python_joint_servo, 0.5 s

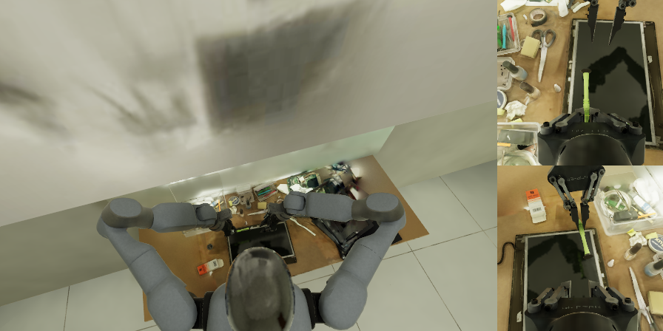R joints 30 51 -96 103 58 -23 -28, 402 -38 127, -2 48 -88, 100 4 0, 27. L joints -38 -48 112 -109 -76 23 10, 402 86 102, 11 -40 -91, -97 -22 -2, 9. Camera -92 13 1389, 57 0 -82, -3 -100 -2
right.servo_j([0.530, 0.898, -1.677, 1.793, 1.009, -0.407, -0.497])
right.gripper.move(0.027)
left.servo_j([-0.666, -0.830, 1.958, -1.905, -1.318, 0.398, 0.168])
left.gripper.move(0.009)

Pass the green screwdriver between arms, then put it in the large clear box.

right.servo_j([0.545, 0.810, -1.729, 1.799, 1.021, -0.415, -0.468])
right.gripper.move(0.028)
left.servo_j([-0.662, -0.659, 1.962, -1.993, -1.507, 0.453, -0.134])
left.gripper.move(0.000)
